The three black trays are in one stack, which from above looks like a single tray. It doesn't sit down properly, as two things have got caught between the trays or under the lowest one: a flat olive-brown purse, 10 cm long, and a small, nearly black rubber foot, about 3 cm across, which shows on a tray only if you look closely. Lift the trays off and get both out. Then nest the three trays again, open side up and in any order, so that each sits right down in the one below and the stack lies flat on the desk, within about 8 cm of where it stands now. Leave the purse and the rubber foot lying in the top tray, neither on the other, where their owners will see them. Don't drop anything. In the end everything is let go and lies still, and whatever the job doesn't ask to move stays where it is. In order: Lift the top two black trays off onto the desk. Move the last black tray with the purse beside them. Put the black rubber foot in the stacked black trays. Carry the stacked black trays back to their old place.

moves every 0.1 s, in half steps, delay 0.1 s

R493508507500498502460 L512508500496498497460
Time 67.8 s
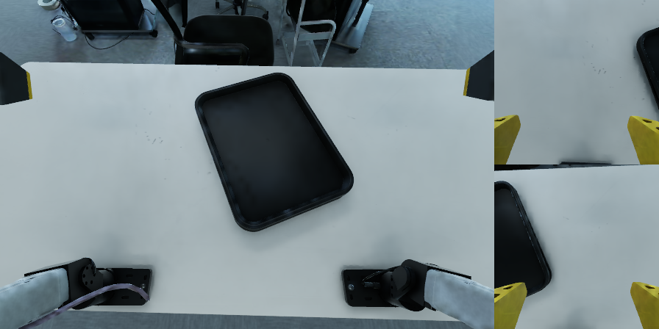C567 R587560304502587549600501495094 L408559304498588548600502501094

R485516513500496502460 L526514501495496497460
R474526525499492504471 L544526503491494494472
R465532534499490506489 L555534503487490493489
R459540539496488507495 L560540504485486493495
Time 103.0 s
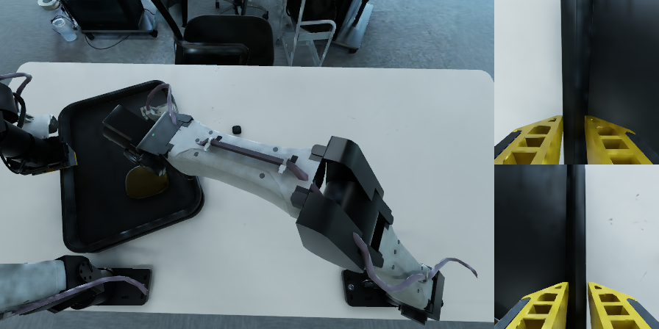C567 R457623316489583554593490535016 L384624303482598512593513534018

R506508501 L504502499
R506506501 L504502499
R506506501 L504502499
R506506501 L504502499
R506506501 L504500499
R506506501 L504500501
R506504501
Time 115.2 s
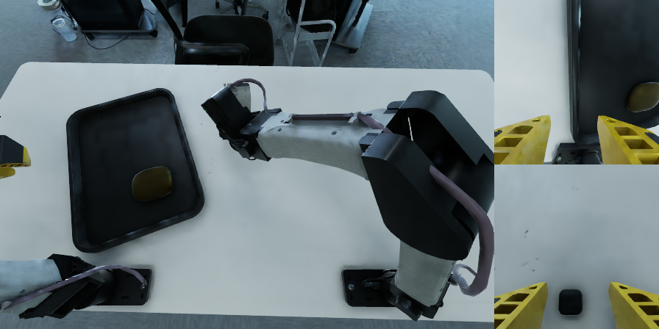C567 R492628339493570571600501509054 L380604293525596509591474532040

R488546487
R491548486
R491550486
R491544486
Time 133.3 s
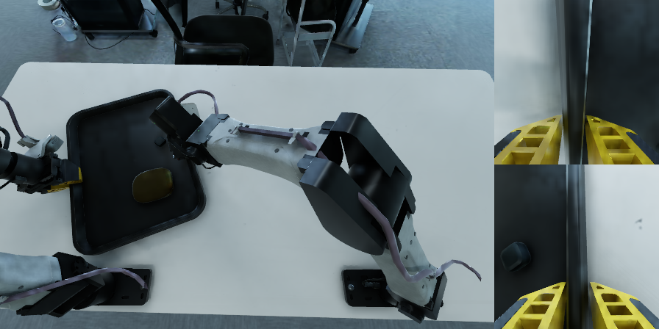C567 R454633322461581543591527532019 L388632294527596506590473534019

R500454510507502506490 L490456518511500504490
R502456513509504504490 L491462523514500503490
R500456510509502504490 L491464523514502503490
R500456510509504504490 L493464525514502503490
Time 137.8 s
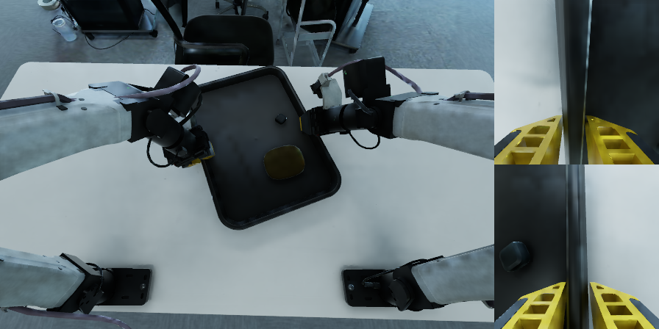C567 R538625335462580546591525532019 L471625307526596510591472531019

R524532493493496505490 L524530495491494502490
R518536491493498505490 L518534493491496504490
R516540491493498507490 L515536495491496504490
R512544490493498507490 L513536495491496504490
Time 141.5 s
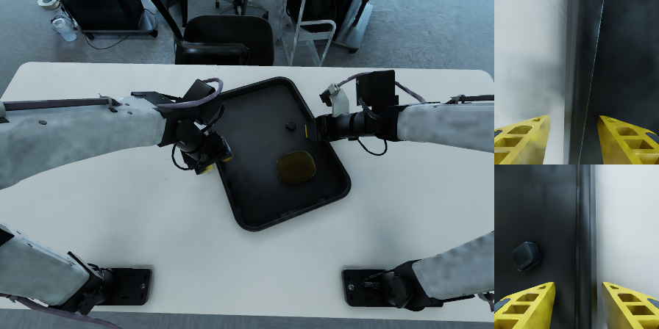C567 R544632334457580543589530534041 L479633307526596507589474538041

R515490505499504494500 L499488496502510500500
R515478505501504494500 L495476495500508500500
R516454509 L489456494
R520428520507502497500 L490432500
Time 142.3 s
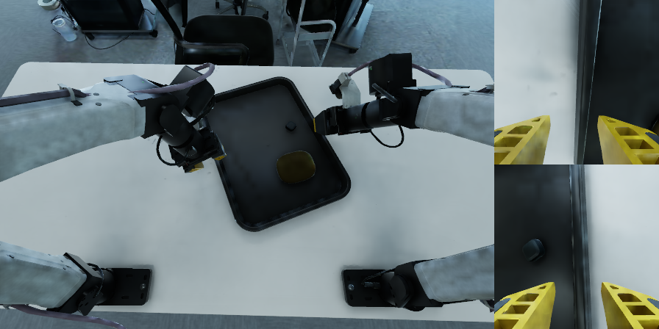C567 R548623333461583540591529529041 L474622304523597504591477535041

R521398525512496500500 L489408504507502493500
R521396525514496501500 L489408504507502493500
R518404522514496501500 L491414504507502493500
R516410520512496500500 L493422503507502493500
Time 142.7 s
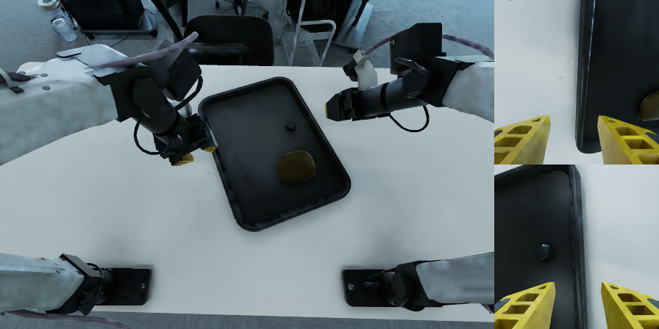C567 R552611335461583540591529529041 L471610303523597504591477535041

R511434517512496500500 L500446502505502495500
R507452514512496500500 L504464503505502495500
R504468509510496500500 L504478503505502495500
R502470509508496502500 L504482501
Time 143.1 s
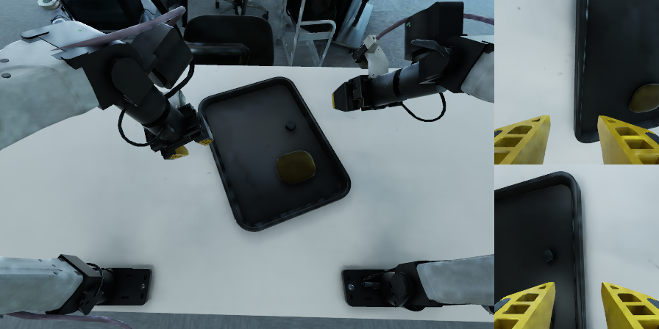C567 R553605336461582541591528530041 L470604304524597506591476534041

R502470509508498502500 L504482501
R502470509508498502500 L504482501
R503474507508498500500 L504482501
R501482504 L502486500
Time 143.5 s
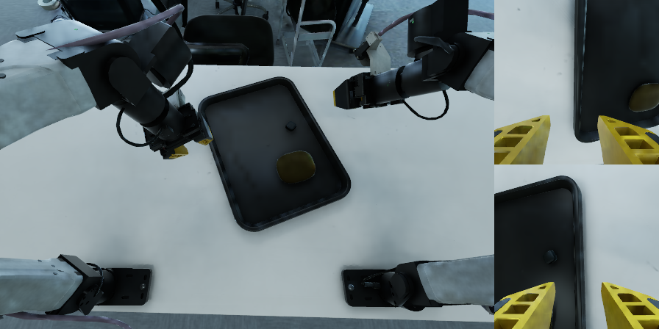C567 R553603337461582542591528531041 L470603304524597507591475533041

R502492502 L502492500
hold
hold
hold
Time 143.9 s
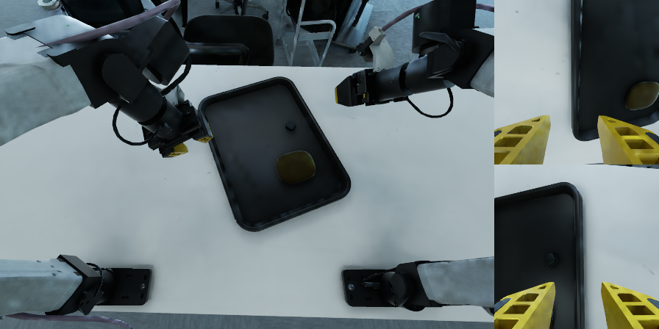C567 R553601337460581544591527532041 L470601304525596508591474533041

hold
hold
hold
hold
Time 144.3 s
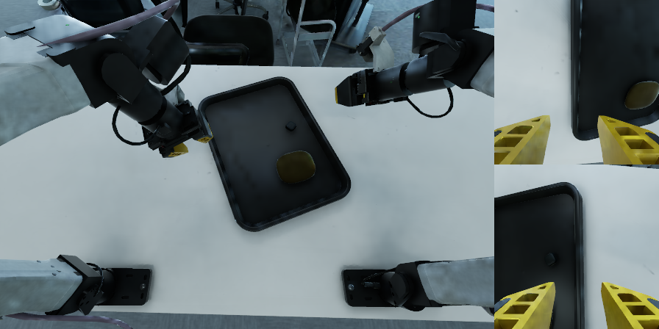C567 R553601337460581544591527532041 L470601304526596507591473533041

hold
hold
hold
hold
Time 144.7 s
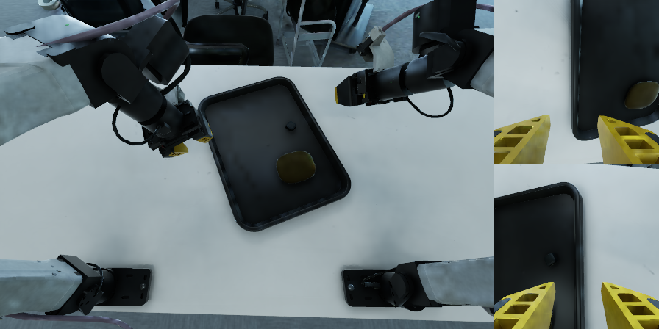C567 R553601337460581544591527532041 L470601304526596507591473533041

hold
hold
hold
hold
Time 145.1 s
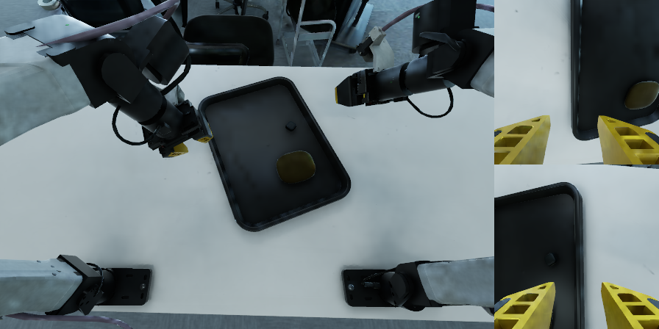C567 R553601337460581544591527532041 L470601304526596507591473533041

done
